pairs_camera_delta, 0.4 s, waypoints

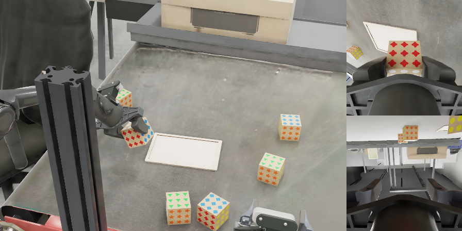R 218 200 1019, 26 -53 81, -97 -18 19, 86. L -105 42 1309, 58 46 67, -81 23 54, 55. Camera 913, 0 -81 -59

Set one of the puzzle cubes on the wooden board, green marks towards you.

L: position x=+69 y=-17 z=-1 rotation rx=-32.4 ry=-11.5 rz=-32.2 grip=-41
